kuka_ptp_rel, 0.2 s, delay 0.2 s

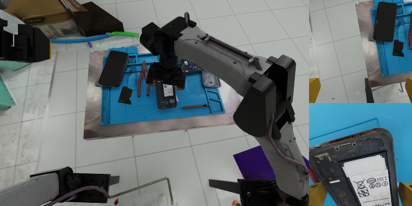R joints 44 145 133 -78 0 52, 354 32 41, 0 1 -100, -14 -99 -1, 78. L joints 12 78 98 -85 7 12, 274 349 307, 45 -2 -89, -3 -100 1, 94. Camera 51 62 566, 40 1 -92, 3 -100 0

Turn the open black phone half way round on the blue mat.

R: PTP_REL {A1 0.06, A2 0.09, A3 0.11, A4 -0.09, A5 0.00, A6 0.06}
R: GRIP(60.5)
